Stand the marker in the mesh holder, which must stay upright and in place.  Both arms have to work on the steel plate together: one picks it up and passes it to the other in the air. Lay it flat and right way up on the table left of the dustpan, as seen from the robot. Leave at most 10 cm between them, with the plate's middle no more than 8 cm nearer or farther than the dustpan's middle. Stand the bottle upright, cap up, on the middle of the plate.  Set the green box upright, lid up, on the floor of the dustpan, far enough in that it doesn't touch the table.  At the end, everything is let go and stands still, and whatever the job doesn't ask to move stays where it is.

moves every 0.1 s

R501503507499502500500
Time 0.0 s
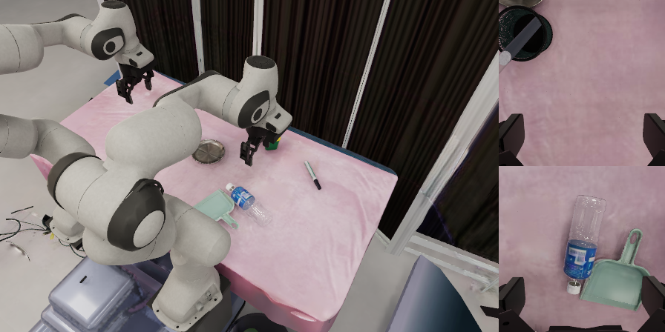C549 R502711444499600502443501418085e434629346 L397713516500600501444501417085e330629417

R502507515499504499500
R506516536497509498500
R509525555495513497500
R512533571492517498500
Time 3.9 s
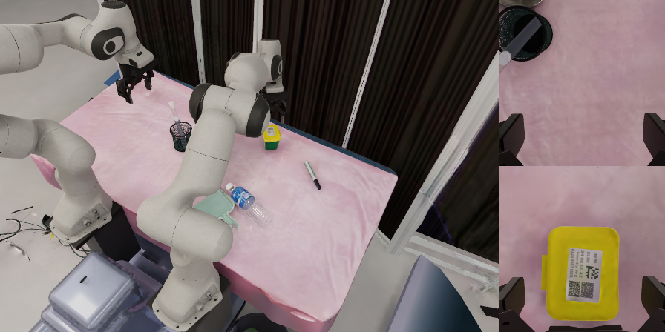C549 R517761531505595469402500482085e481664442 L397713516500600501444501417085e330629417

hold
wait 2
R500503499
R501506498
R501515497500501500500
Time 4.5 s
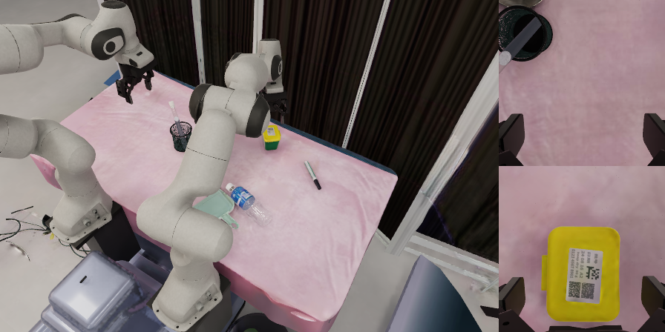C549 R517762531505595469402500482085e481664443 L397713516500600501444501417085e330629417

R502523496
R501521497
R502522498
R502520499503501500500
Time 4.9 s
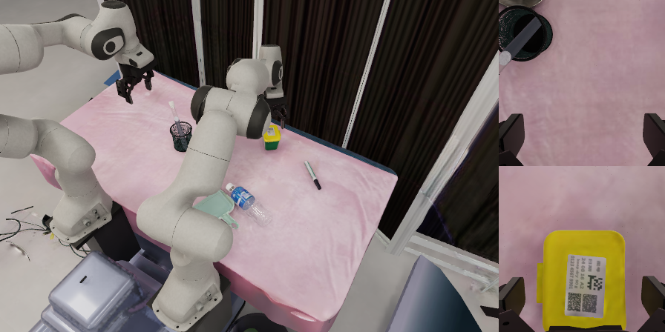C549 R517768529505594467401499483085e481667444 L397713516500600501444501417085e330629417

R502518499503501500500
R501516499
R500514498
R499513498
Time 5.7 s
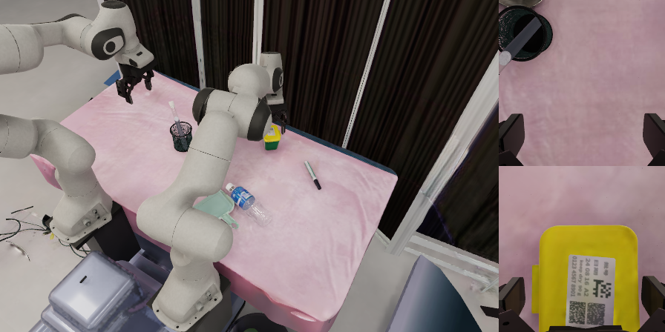C549 R518775529504594467401499484085e482669445 L397713516500600501444501417085e330629417

R500507498
R499505498
R499504498
R499503498
R499503498
R499503498
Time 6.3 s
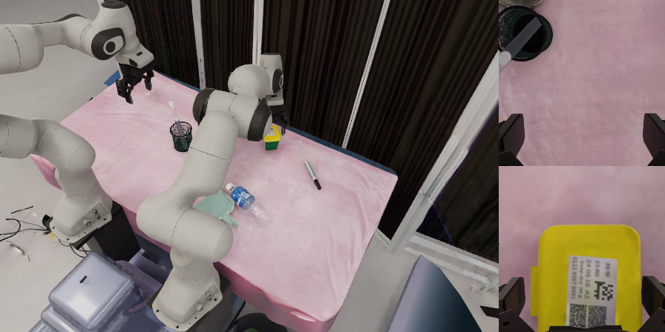C549 R518776529505594467401499484085e482670445 L397713516500600501444501417085e330629417

R499503498
R499502497
R499500495
R499497495
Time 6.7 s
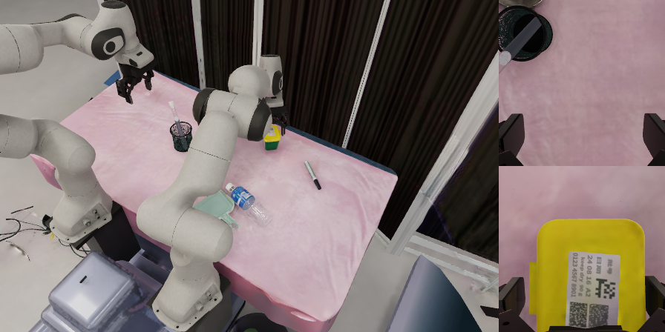C549 R518777529505595469401500484085e482669445 L397713516500600501444501417085e330629417

R499496496
R499496496
R499497496
R499497496
R499497496
R499497495
R499496494
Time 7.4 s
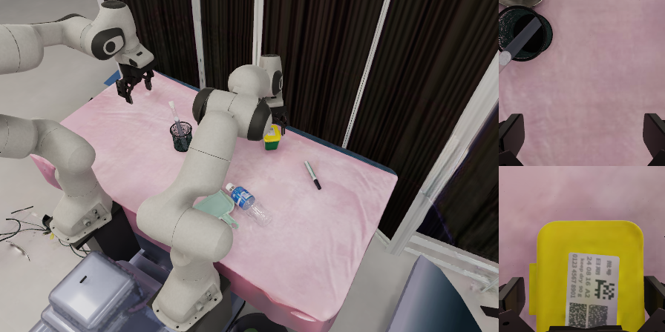C549 R518777529505595469401500484085e482669445 L397713516500600501444501417085e330629417

R499496494500501501460
R499496495500501501460
R499497496500500501460
R499497496500500501460
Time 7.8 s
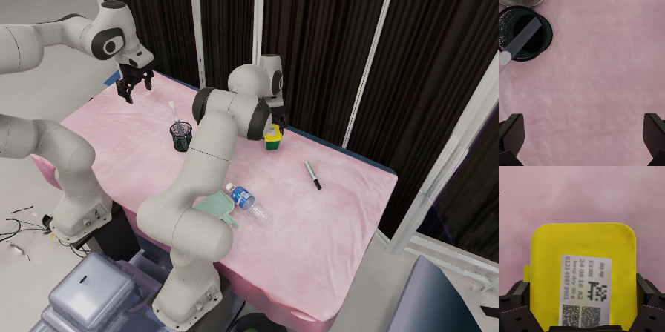C549 R518776529505595469401500484065e482668444 L397713516500600501444501417085e330629417

R499498496500500501460
R499498496500500501460
R499491496500500501460
R499484497
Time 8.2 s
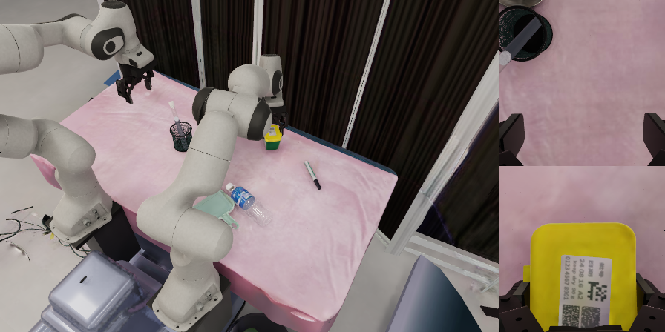C549 R518776529505595469401500484065e482668444 L397713516500600501444501417085e330629417

R499466497
R498450496
R490439483499502501490
R482434470498504502490
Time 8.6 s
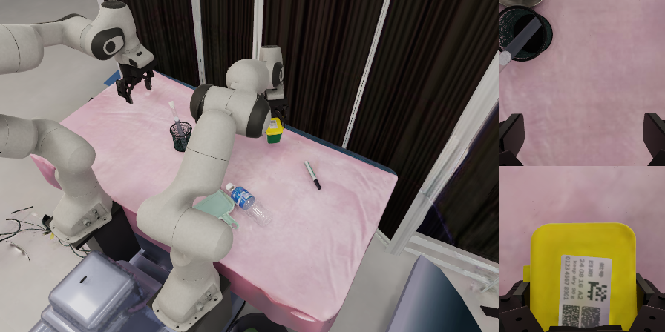C549 R519765530507595471401502484065e481662441 L397713516500600501444501417085e330629417

R467439450498507503490
R456446434498510503490
R449457421498512503490
R445466414498512503490
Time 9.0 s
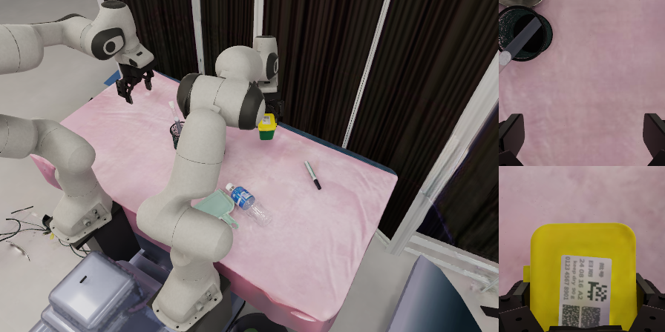C549 R509750516503595469400501494065e475646430 L397713516500600501444501417085e330629417

R444477411499512502490
R443485410500512502490
R443491410501513501490
R444494410502513501490
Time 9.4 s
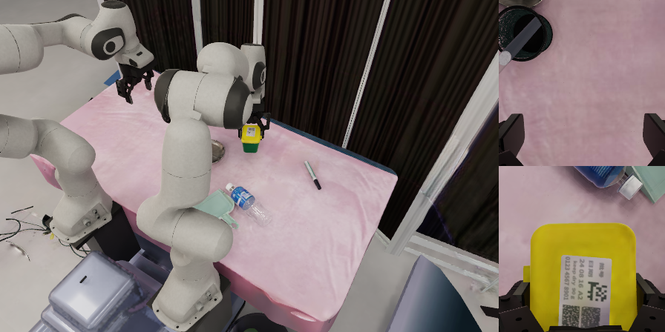C549 R494746494498595467400500506065e467631413 L397713516500600501444501417085e330629417

R444497410502513501490
R445498411502513500490
R446504413502513500490
R447509415502512500490
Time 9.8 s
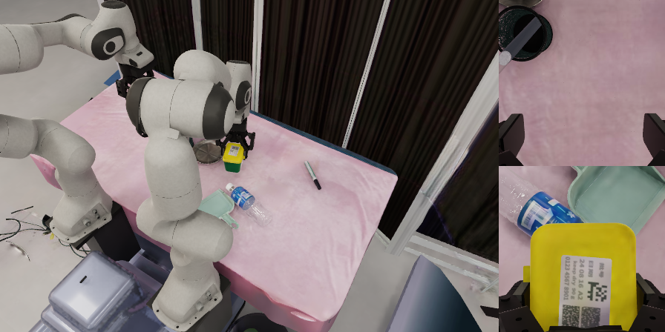C549 R479748471494594468402500518065e458623396 L397713516500600501444501417085e330629417

R450518421502512500490
R453525425502512499490
R462532439502510499490
R470536451502508499490
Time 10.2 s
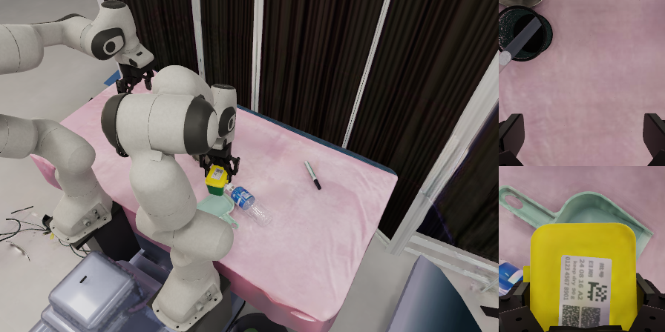C549 R466756452491595469404500528065e452621383 L397713516500600501444501417085e330629417

R481540469502505500490
R489542482501503500490
R493538491
R494536497
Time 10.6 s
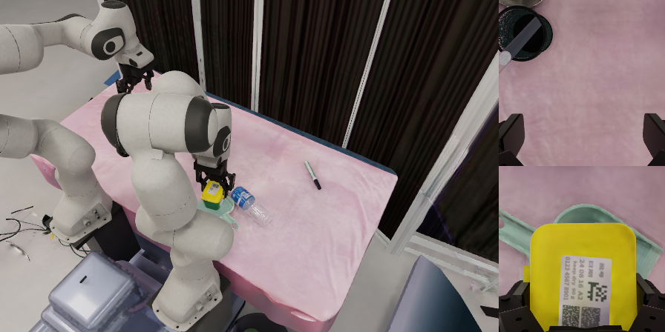C549 R463766446491595472405500531065e452621385 L397713516500600501444501417085e330629417

R495528499
R496522499
R497514499
R498508500
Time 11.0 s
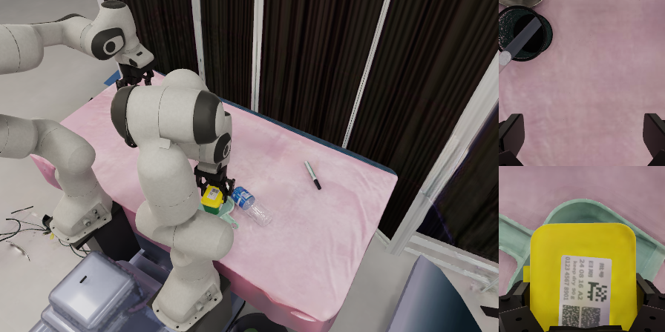C549 R462772445490595471405500531065e454622391 L397713516500600501444501417085e330629417

R498504500
R499503501
R499503501
R499503500
R498503500
R498503500
R498503500
R498503500
R498503500
R499502500
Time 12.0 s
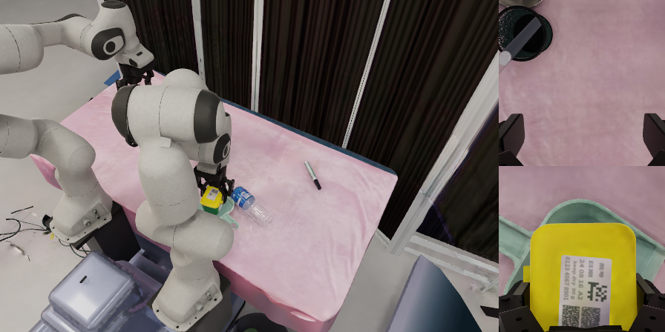C549 R462773445490595471405500531065e455622391 L397713516500600501444501417085e330629417

hold
R501501501
R502500502
R502500502
R502501502
R502503502
R502505502
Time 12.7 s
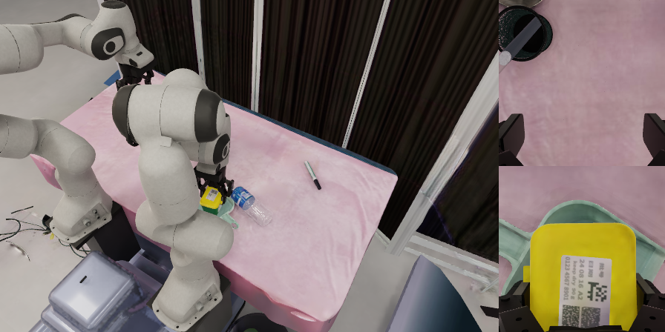C549 R461773445490595471405500531065e455622392 L397713516500600501444501417085e330629417

R502508502
R502508501
R502507501
R503505501500500500520
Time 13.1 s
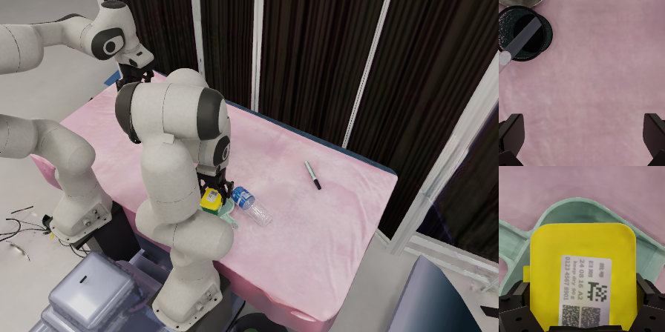C549 R461775445490595471405500531065e456622394 L397713516500600501444501417085e330629417

R503503502500500500520
R503501502500500500520
R503500501500500500513
R503500501
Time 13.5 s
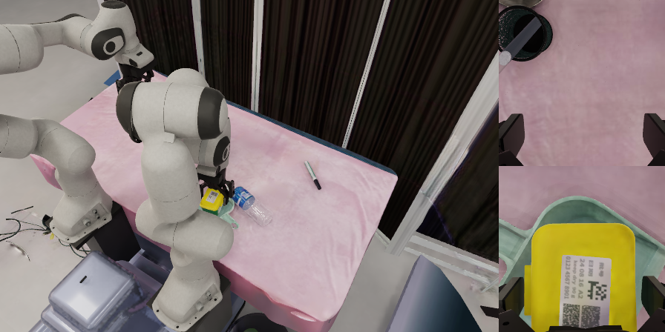C549 R461776445490595471405500531085e456623395 L397713516500600501444501417085e330629417

R503500501
R503500501
R503500501
R503500501
hold
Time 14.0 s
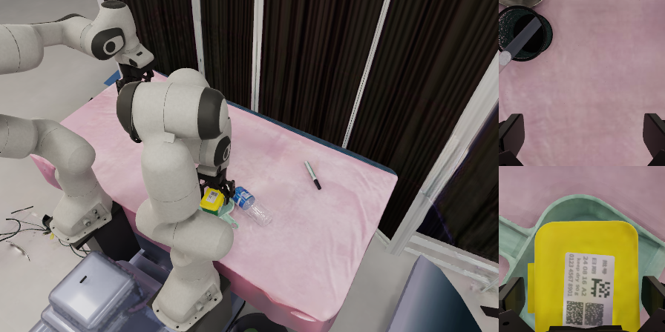C549 R462775446490595471405500532085e456623395 L397713516500600501444501417085e330629417

hold
hold
hold
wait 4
R500497500 L510500507497497500460
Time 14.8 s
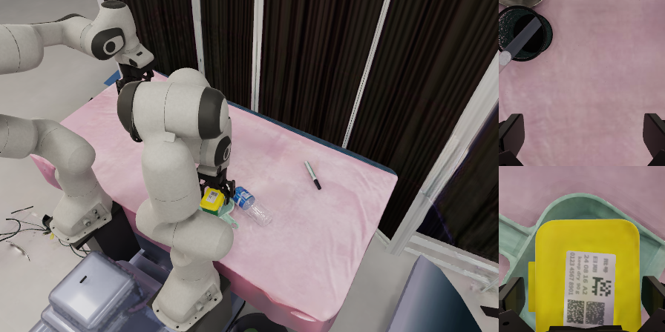C549 R462776446490595471405500532085e456623395 L397713516500600501444501417083e331628418

R500495501 L519500514495494501460
R501487503 L539500527489489502460
R501479505 L555501538484485503460
R502468506 L567503546480482505460
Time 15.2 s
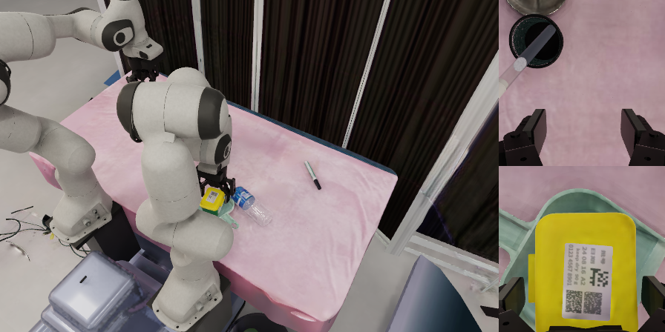C549 R462774447490595471405500532085e456622394 L406711522501600494453495412050e339624429

R503458507 L573505551478481506468
R504449508 L574510552478481506477
R503444508 L572513551478481506486
R502451505 L561529543478481505495
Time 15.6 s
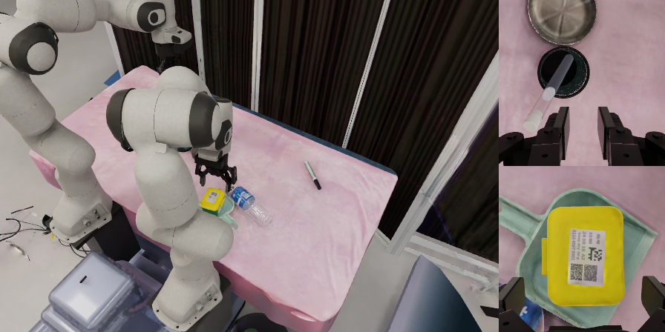C549 R464762451491595471405501532085e453621387 L425714535500597475471476407022e357621455

R500460502 L550543535478480505500
R499475498 L538559526478480505500
R497485495 L529569521478480505500
R497492494499500503500 L524574519478480504500
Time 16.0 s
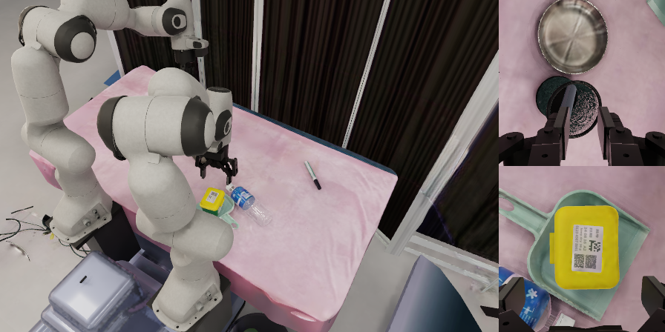C549 R465756453492596471405502531085e451621382 L436731542503590457490457410022e371629477

R496494494499500503500 L522576518479480504500
R497494495499500503500 L521574517480481504500
R496494495499500503500 L521572516481481504500
R496494495499500503500 L520564511484484503500
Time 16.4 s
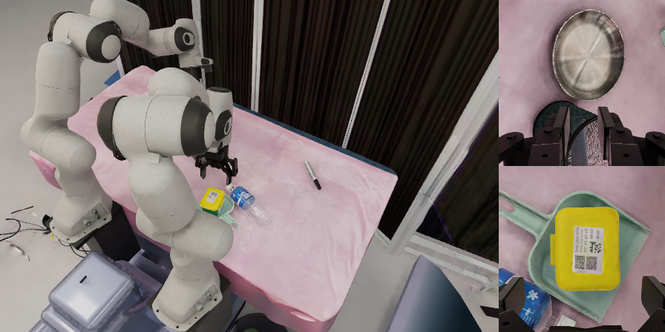C549 R465756453492595471405502532085e451621382 L441754545509581442508441420022e380641493

R496494495 L519558506486487503500
R496494496 L516545499491491502500
R496494496 L514536494494494501500
R497494497 L511524493497496500500
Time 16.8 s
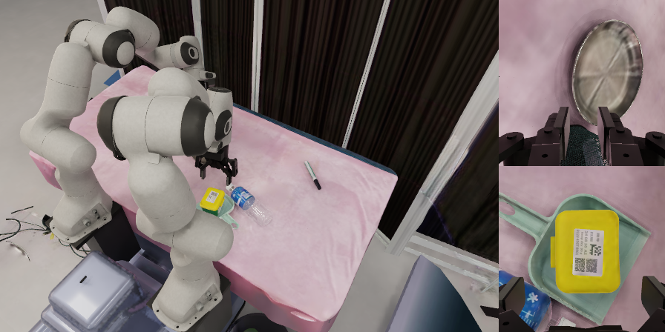C549 R465756452492595470405502532085e451621382 L444769544513575435515433427022e384651502

R497494497 L510515494
R497494498 L508508497
R497494498 L507504499
R497494498 L506503499
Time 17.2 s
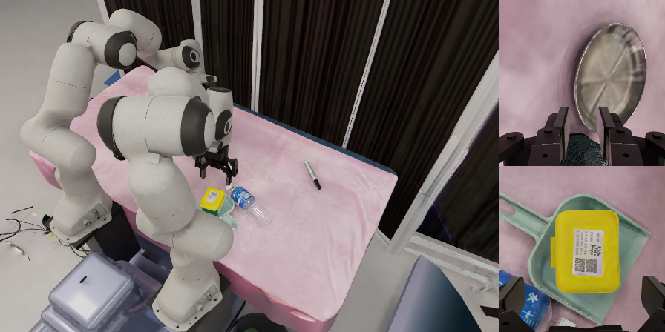C549 R465755452492595470405502532085e451621381 L445771543513574434515433427022e385652503

R497495497 L505502499
R497495497 L505502499
R498495498 L505502499
R498496498 L505502499
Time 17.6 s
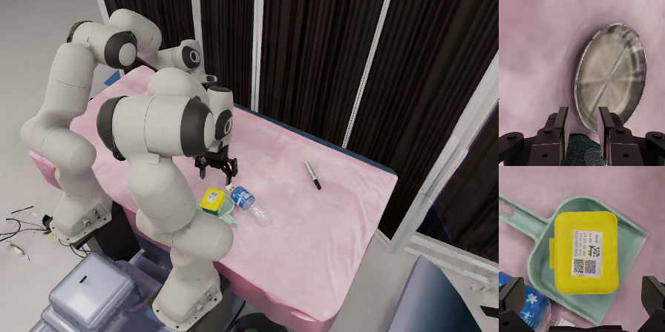C549 R464755452491595470405501532085e450621381 L445771543513574434515433427022e385652503

R498496498 L505502499
R498496498 L504502499
R498496498 L502502499
R498496498 L501502499
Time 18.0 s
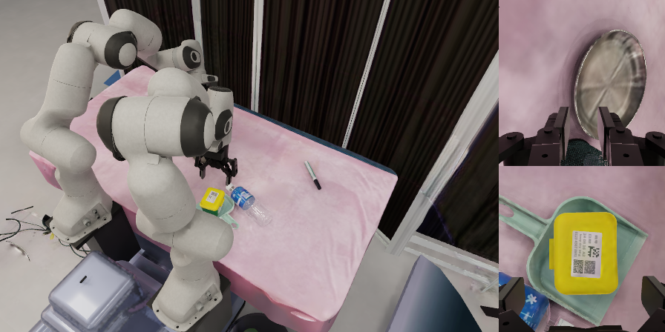C549 R464755452491595470405501532085e450621381 L446771543514574435516433427022e385652502

R498497498 L500502499
R499498499
hold
hold
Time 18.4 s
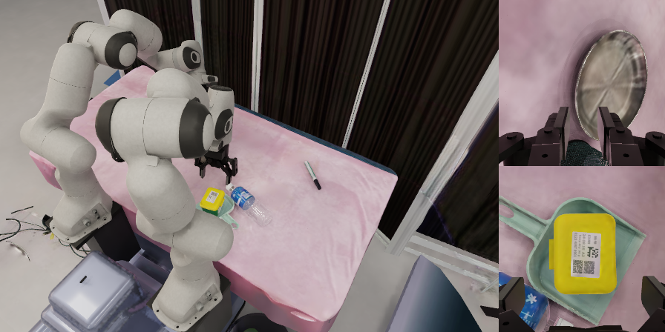C549 R464754452490595470405500532085e450620380 L446772543514574435517433428022e385652503

R498501499
R498501499
R498501499
R499501499
R499501499
R499501499
R499501499
R499501499 L500503498
R499501499 L500506495
R499501499 L501515489
R499501499 L502520484
R499501499 L502519485
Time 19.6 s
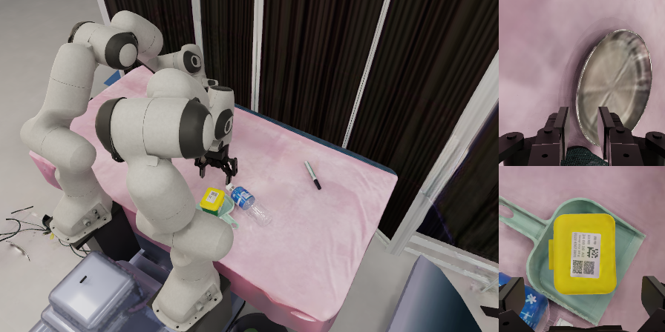C549 R464754452490595470405500532085e450620380 L447776540514574435518433428022e386653502

L503518486
L502515488
L502512490
L501510492
